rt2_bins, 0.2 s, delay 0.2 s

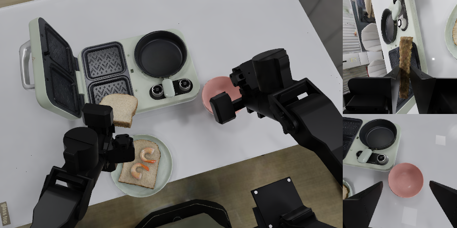R 363 -216 176, 59 12 -80, 20 -98 0, 84. L 366 107 155, 77 -30 -57, -53 20 -82, 13. Camera 148 -2 766, 31 -7 -95, -23 -97 -1

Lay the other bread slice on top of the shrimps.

0 128 128 128 128 128 128 0 92 123 125 128 126 118 222
